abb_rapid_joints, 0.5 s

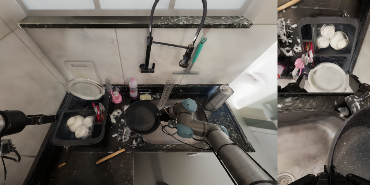R joints 76 -82 124 -131 -67 -2, 491 -185 86, 8 38 -92, 20 90 39, 6. L joints 73 -126 112 -103 -82 -16, 375 365 428, 48 -1 -87, -1 100 -2, 88. Camera 199 -33 866, 57 0 -82, 0 -100 0
T_ROB_R: MoveAbsJ [75.7,-82.0,123.9,-131.2,-67.4,-1.8], vmax, fine, tool0;
T_ROB_R: g_MoveTo 6.2;
T_ROB_L: MoveAbsJ [72.6,-126.5,111.8,-103.4,-82.3,-16.3], vmax, fine, tool0;
T_ROB_L: g_MoveTo 87.6;

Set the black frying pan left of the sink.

T_ROB_R: MoveAbsJ [90.7,-77.5,125.9,-145.3,-68.2,18.9], vmax, fine, tool0;
T_ROB_R: g_MoveTo 0.0;
